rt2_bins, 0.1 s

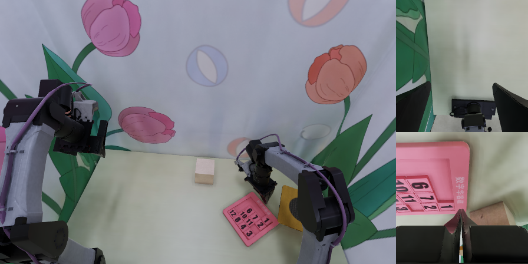R 298 -246 56, -7 -9 -99, 60 -80 3, 0. L 279 360 311, 47 2 -88, 1 -100 -1, 87. Camera -103 -6 815, 70 5 -71, 8 -100 1

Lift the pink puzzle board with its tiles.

0 128 128 128 130 126 128 211 128 128 128 128 128 128 0
